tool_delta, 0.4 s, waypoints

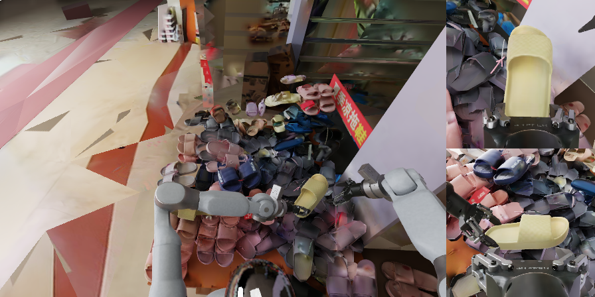R 471 790 494, -30 86 42, 70 -10 71, 102. L 389 913 493, 78 56 29, 58 -46 -67, 76. Camera 1263, 1 72 69, 100 -1 0

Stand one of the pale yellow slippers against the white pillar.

R500510500483484483500 L500500500500500500462
